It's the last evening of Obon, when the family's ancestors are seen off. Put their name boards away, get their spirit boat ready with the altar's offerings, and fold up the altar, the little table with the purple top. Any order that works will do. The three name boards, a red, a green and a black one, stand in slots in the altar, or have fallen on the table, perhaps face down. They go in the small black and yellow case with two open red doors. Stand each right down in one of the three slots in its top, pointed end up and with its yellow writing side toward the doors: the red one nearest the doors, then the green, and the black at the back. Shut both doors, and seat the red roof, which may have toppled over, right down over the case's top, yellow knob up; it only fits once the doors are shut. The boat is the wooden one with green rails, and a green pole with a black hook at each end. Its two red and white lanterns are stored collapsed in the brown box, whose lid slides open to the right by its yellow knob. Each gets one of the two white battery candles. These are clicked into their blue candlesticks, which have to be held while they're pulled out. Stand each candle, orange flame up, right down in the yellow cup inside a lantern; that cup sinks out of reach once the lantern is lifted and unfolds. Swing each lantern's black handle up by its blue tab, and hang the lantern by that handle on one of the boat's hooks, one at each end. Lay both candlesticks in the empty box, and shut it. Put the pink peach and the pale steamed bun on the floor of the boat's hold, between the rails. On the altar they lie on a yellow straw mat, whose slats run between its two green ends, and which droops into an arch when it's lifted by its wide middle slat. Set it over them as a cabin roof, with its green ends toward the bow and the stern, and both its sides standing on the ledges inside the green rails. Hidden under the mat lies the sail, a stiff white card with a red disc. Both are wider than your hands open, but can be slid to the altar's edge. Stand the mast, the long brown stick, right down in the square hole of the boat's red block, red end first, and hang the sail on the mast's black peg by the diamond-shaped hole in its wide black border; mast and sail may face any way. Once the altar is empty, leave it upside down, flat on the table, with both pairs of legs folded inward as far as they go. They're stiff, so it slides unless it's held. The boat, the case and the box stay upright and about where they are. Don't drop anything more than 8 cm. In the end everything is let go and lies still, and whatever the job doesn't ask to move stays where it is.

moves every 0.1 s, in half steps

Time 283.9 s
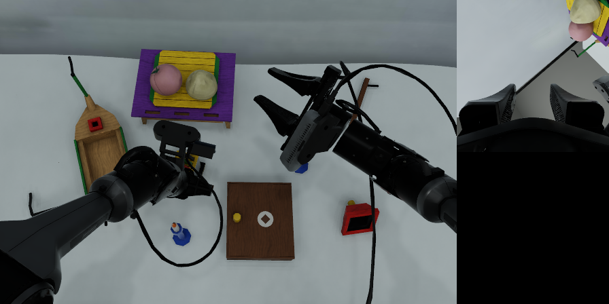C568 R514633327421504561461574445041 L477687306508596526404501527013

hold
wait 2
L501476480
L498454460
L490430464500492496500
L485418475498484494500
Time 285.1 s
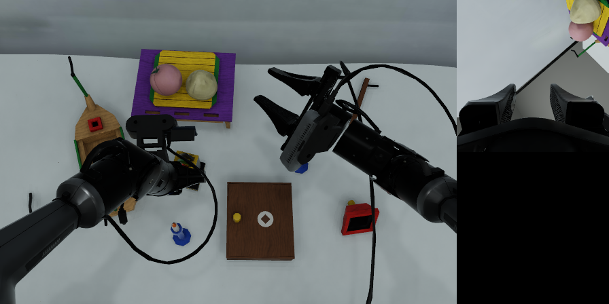C568 R514633327421504561461574445041 L474673302511596524401511502013

L498484498479456485507
L500488502479458485511
L500492504477458485508
L503494512479456485511
L507492520481456483507
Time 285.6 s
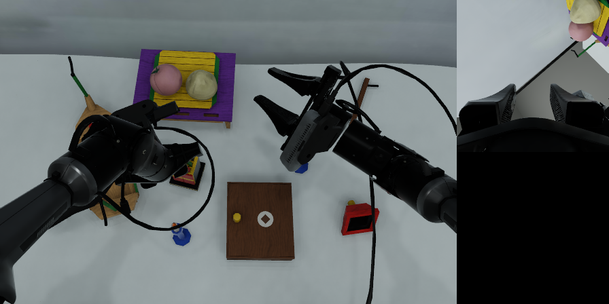C568 R514633327421504561461574445041 L475670306516597517408521467031

L509490526483456481510
L509490530483456481507
L510490532483458481511
L510490534483458481508
L510488534481458479511
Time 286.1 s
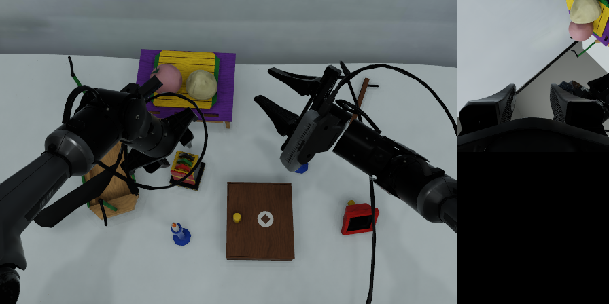C568 R514633327421504561461574445041 L477668314523596516423528442045

L510488534481458479507
L512488533481458479510
L512488531481458479507
L512488531481460477511
L512488533481460477508
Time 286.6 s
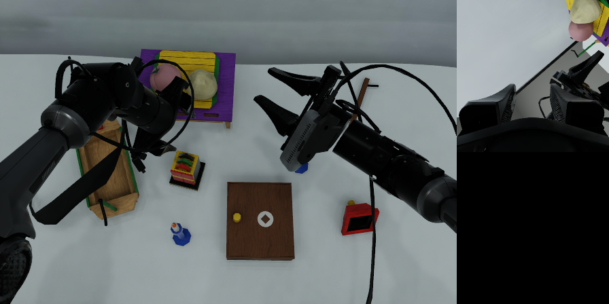C568 R514633327421504561461574445041 L479666324533593515452530418063

L510488534481460477510
L510486534481460477507
L510486534479460477511
L512486533479462475508
L512484533479462475505
